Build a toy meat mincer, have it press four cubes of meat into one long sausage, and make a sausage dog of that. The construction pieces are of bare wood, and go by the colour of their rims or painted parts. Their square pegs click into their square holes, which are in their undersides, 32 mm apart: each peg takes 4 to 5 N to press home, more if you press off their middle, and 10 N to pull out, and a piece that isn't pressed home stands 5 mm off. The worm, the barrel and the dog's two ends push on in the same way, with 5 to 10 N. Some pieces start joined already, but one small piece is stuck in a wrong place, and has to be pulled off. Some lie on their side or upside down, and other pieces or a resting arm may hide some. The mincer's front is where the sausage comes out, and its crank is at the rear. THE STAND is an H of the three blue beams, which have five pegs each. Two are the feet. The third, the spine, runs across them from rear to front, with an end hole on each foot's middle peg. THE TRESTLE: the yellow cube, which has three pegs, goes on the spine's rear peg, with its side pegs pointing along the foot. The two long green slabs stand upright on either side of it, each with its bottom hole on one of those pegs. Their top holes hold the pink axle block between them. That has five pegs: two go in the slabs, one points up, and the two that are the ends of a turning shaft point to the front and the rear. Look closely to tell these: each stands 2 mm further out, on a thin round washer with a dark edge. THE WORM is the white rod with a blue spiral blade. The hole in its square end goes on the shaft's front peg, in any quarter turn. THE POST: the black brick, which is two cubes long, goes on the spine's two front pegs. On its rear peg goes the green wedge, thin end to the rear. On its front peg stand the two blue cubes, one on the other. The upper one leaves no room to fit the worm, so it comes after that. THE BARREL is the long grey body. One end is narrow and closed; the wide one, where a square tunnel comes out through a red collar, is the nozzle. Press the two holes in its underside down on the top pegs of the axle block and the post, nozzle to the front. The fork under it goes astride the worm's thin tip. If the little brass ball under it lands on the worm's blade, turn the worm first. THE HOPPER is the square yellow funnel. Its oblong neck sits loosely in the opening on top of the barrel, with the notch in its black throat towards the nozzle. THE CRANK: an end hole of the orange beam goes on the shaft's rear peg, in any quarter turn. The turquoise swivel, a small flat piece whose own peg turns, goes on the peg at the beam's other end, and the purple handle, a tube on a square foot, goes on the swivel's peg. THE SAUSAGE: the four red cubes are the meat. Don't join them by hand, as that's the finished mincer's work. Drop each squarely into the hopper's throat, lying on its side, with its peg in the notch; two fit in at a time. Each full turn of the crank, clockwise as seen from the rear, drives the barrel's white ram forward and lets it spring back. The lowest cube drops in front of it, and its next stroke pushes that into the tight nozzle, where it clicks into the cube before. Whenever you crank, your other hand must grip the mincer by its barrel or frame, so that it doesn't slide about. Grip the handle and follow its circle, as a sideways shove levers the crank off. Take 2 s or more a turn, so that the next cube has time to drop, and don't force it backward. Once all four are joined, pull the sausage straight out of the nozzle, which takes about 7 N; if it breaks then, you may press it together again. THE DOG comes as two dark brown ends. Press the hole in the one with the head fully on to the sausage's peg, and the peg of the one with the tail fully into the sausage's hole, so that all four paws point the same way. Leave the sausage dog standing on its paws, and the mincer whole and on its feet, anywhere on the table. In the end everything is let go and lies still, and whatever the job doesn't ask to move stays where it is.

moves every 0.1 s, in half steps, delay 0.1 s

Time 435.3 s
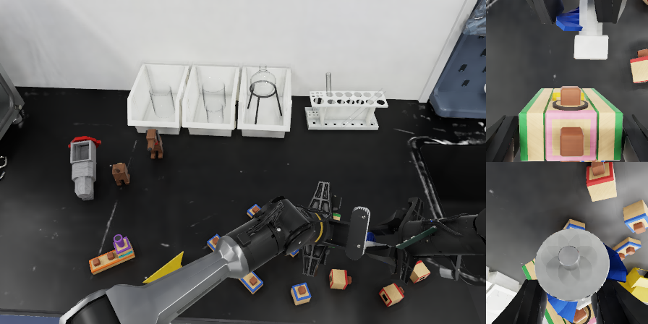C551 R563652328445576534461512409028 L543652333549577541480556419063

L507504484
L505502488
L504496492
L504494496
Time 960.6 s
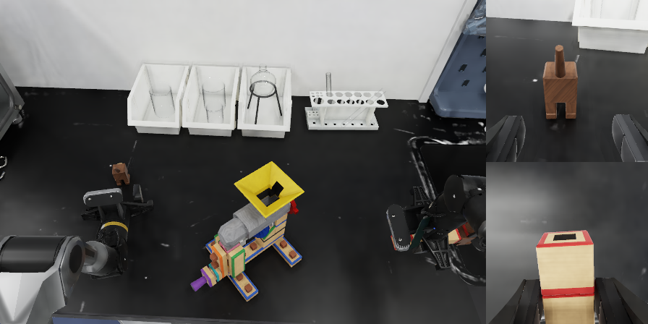C551 R591669338503598519489482598031 L424682379483520596599500517060

L490488510
L492486508
L492484508
L494482508
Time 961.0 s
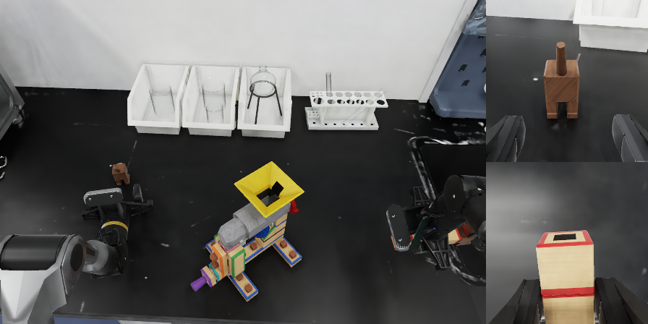C551 R591669338503598518489482598031 L424683379483521596598500517060

L494482508
L494482508
L492482508
L492484508
L494486506
L494488504
L494488504
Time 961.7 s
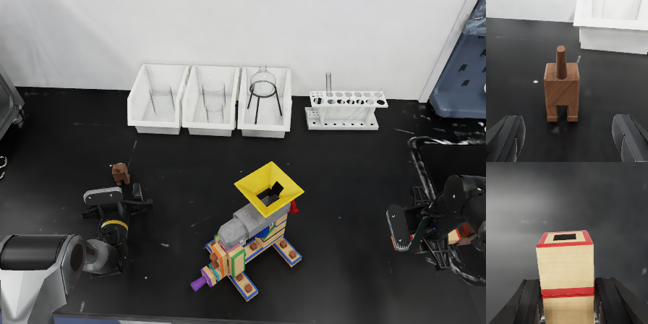C551 R591669338503598518489482598031 L424682380483520596598500517060

L494488504
L496488504
L496490502
L498494502
L498494502
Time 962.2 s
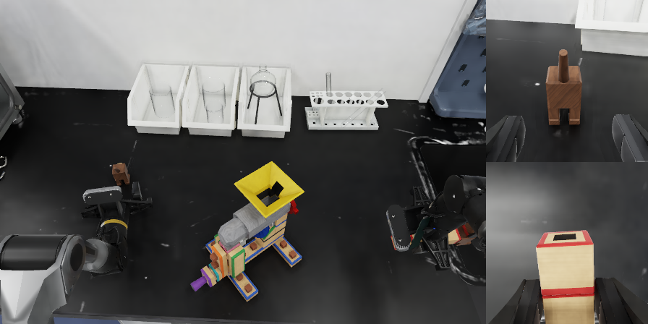C551 R591669338503598518489482598031 L423682380482519596598500518060

L500492502
L500494502
L500494500
L498494500
L498494500
L500494500
L500494500
L500494500
L498494504
L498492506500500500500
L497492516
L493496522
L493498530498498500500
L492506534
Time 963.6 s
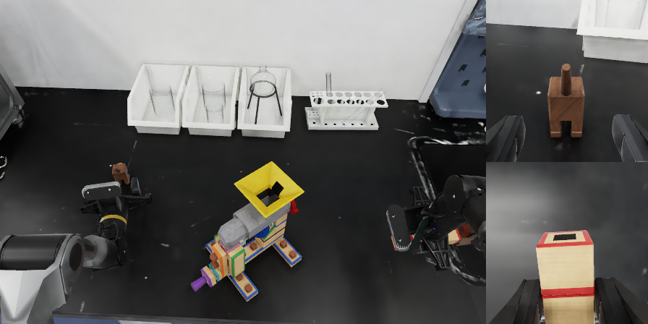C551 R591669338503598518489482598031 L422680384481518597598500519060

L495508524
L497508522
L497506522
L497506524
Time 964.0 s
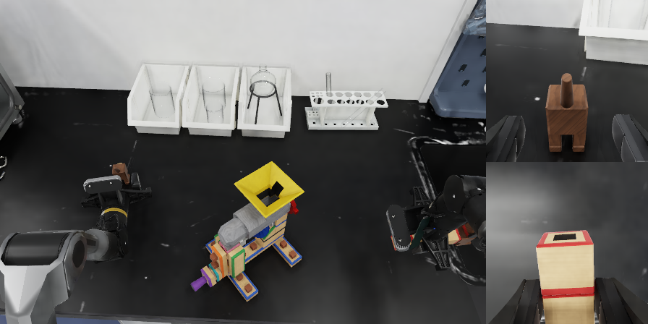C551 R591669338503598518489482598031 L421681388481519596598501519060

L497504516
L497502514
L497502514
L499500516
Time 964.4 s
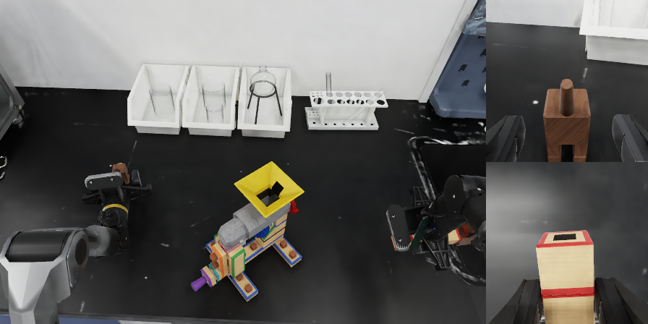C551 R591669338503598518489482598031 L421682391481520596598501519060

L499500514
L499500512
L501500512
L500500508
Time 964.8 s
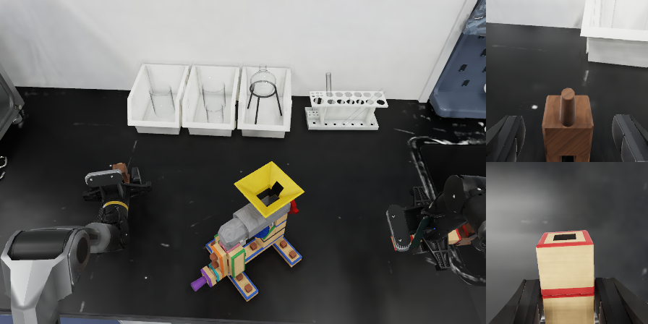C551 R591669338503598518489482598031 L420682393481519596598501520060

hold
hold
hold
L502500500498502498460
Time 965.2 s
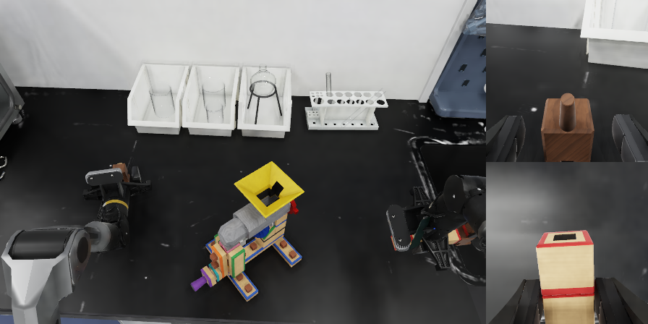C551 R591669338503598518489482598031 L420682394481519596598501520060

L502500500498502500460
L502500500498500500460
L502500500498500500469
L502500500500500500470
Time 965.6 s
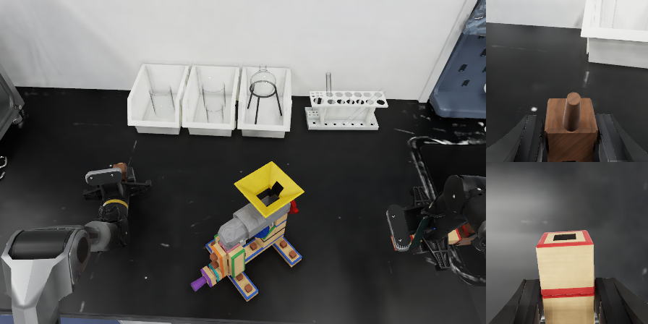C551 R591669338503598518489482598031 L420682394481520596598501520032

L500500498500500500470
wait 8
R491502488498498502490 L500494500
R481504479494496502490 L502490500
R464504460492490502490 L506476494498502500490
R449498446492486504490 L510462490
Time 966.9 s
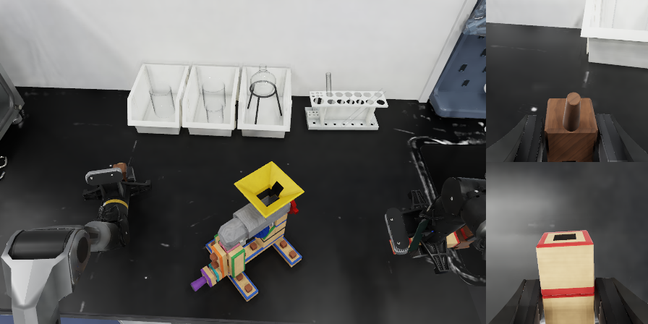C551 R590671335503599515487485598031 L420682393481520596598501519032

R445496441494486504490 L511454487500504500490
R443496437494484504490 L523438477504506500490
R445496433494484506490 L536430466506510502490
R449496434492484506490 L544430462504512502490
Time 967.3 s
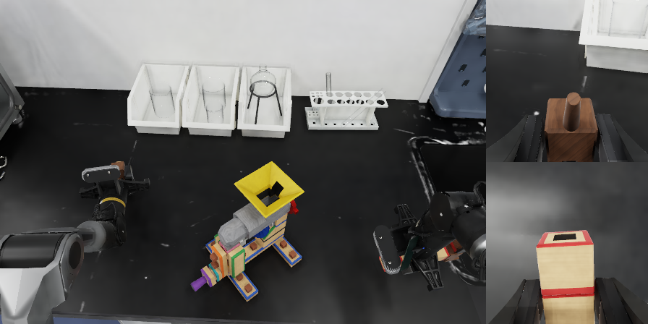C551 R581671325501599512479488597031 L422675389482521596598501518032

R462498450494488504490 L552430459506514504490
R474500465496490504490 L554430457506514504490
R481502475496494504490 L556432453508516504490
R485502483496496502490 L544448466506514502490
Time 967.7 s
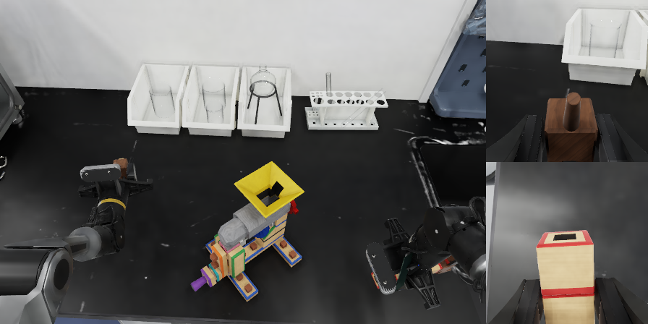C551 R576670318499599510474490596031 L429664382488518598599501512031

R489502488 L544450466508514502490
R494502492 L548446462508514502490
R496502494 L554438455510516502490
R496502494 L545450468508512500490
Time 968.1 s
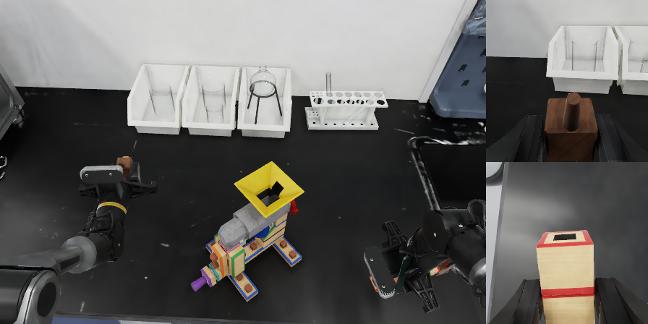C551 R575670317499599510473490596031 L435655376494513599600503505031

R496502494 L545452468510514500490
R496502494 L548452464510514500490
R498502496 L554444459512516499490
L545454470510514500490
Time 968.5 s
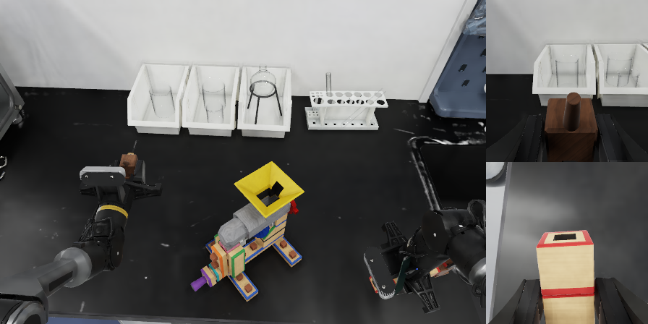C551 R575670317499600509473491596031 L441646370501507600600503499031

L545454470510514500490
L548454464512516499490
L556448459512518499490
L545462470510516500490
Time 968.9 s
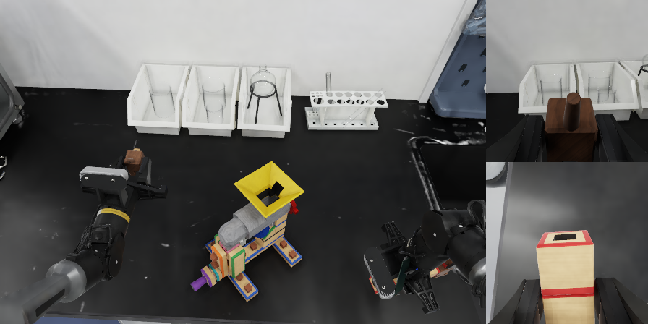C551 R575670317498600509473491596031 L448636364508500600600504492031

L547462470510516500490
L552462465510518500490
L560456459512520501490
L549468470510516500490
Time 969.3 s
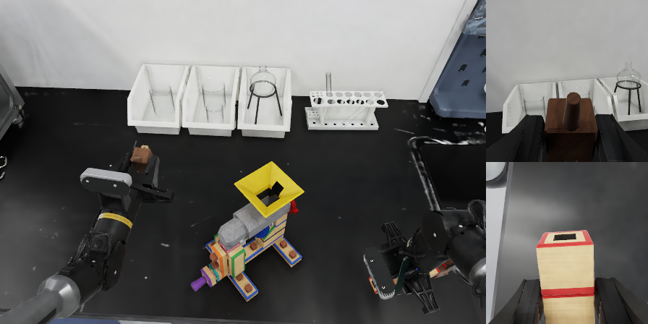C551 R575670317498600509473491596031 L455627358517492598598506483031

L551472470508518500490
L556472465510520500490
L566466459512524501490
L555476467508520502490
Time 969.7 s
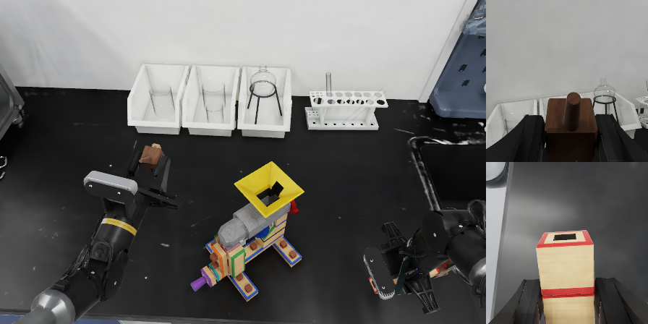C551 R575670317498600509473491596031 L463620352527485595596508474031

L557478467508520502490
L564482465506524500490
L572482459506526502490
L559490469504522500490
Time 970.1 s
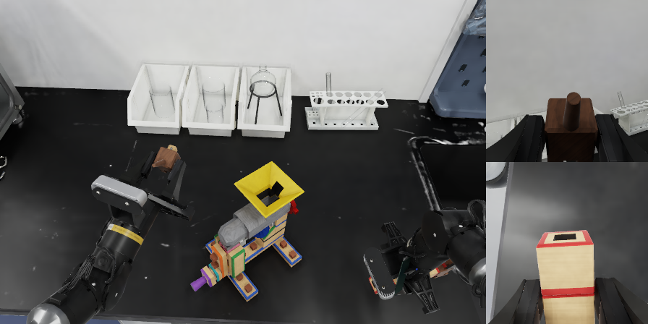C551 R575670317498600509473491596031 L472614345538480590592512463031

L561496469502522502490
L566500465502524502490
L576500456502528504490
L559504469500522502490
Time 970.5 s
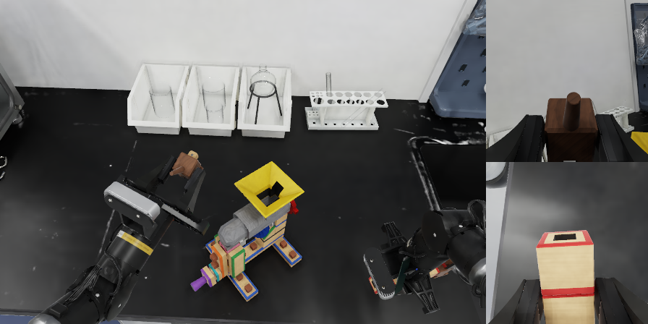C551 R575670317498600509473491596031 L482611337550477583586516452031

L557508469500522502490
L564510463500524502490
L574510454500528504490
L555510467498522502490
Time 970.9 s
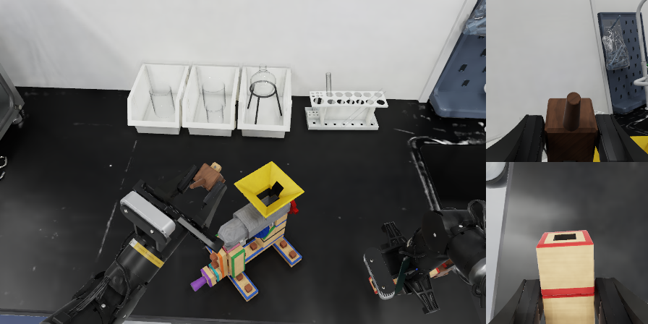C551 R575670317498600509473491596031 L492610330561476575579520442031

L555516467496522504490
L562522463496524504490
L574528456494528506490
L555526471494520504490
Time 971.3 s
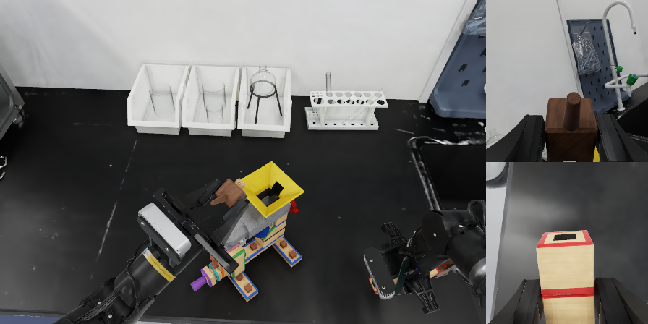C551 R575670317498600509473491596031 L501610322572476565570524432031

L555538479490518506490
L561552481486520507490
L573562477484522509490
L557554487484516507490
